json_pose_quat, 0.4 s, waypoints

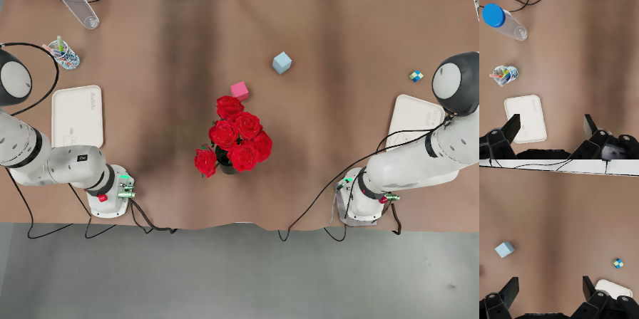R 605 -485 473, 6 0 -100, 8 -100 1, 88. L 571 514 489, -2 1 -100, 2 -100 -1, 89. Camera -158 -11 1122, 23 0 -97, 1 -100 0
{"right": {"position": [0.605, -0.485, 0.473], "rotation": [0.003, 0.999, 0.038, 0.029], "gripper": 0.088}, "left": {"position": [0.571, 0.514, 0.489], "rotation": [0.005, -1.000, -0.011, 0.008], "gripper": 0.089}}

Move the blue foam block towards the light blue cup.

{"right": {"position": [0.599, -0.455, 0.434], "rotation": [0.002, 0.997, 0.072, 0.027]}, "left": {"position": [0.566, 0.550, 0.452], "rotation": [-0.006, -0.999, -0.044, 0.006]}}
